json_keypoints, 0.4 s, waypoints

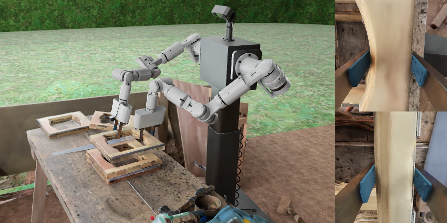R 585 -121 118, 26 5 -96, 19 -98 0, 45. L 444 -22 118, 5 -28 -96, -98 -19 0, 55. Camera 944 1679 913, -32 -88 -34, -94 34 0
{"right": {"points": [553.5, -126.3, 233.3, 579.1, -88.7, 117.6, 591.3, -152.4, 117.7]}, "left": {"points": [438.0, 12.1, 233.3, 407.3, -28.8, 118.4, 481.2, -14.3, 118.2]}}

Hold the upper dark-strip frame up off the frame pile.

{"right": {"points": [553.1, -126.7, 232.9, 582.5, -108.3, 117.3, 587.2, -133.1, 117.3]}, "left": {"points": [438.3, 12.1, 233.3, 427.7, -25.2, 118.4, 461.1, -18.7, 118.3]}}
